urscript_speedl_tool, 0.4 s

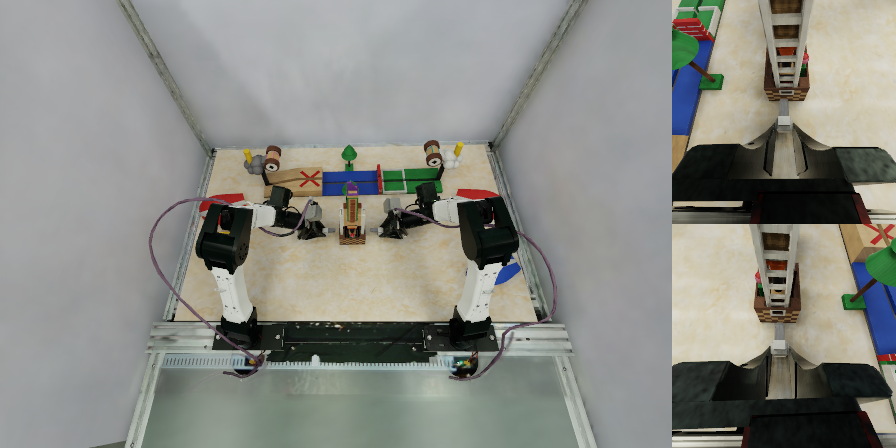R 121 945 500, -91 41 1, 0 -2 100, 24. L -79 943 501, 91 41 0, 0 1 -100, 24. Camera 972, -3 87 49, 100 4 0

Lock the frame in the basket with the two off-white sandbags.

speedl(in_tool([0.005, 0.000, 0.011, 0.00, 0.00, 0.00]), a=5) # right
rq_move(255) # right
speedl(in_tool([0.004, 0.000, 0.010, 0.00, 0.00, 0.00]), a=5) # left
rq_move(255) # left
